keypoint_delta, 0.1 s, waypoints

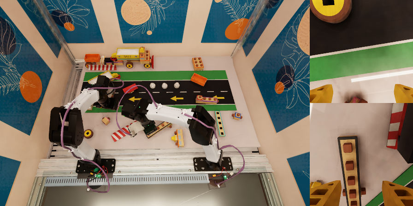R -34 852 348, 9 99 14, -50 -7 87, 43. L -268 879 486, 3 98 21, 99 0 -14, 64. Camera 943, 0 87 50, 100 0 0

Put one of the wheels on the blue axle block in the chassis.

R509526495525491499528501490 L500500500504500499496500501
